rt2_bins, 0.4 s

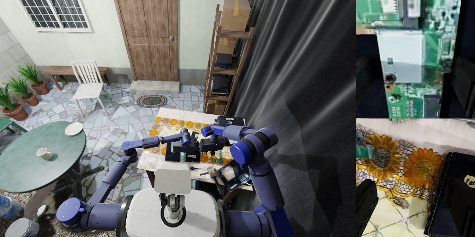R 438 -213 146, 0 -1 -100, -18 98 -1, 42. L 474 -29 43, 0 1 -100, 1 -100 -1, 48. Camera -108 -26 1096, 67 4 -74, 5 -100 0

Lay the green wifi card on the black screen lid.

0 128 128 128 128 128 128 123 128 128 138 128 128 128 117
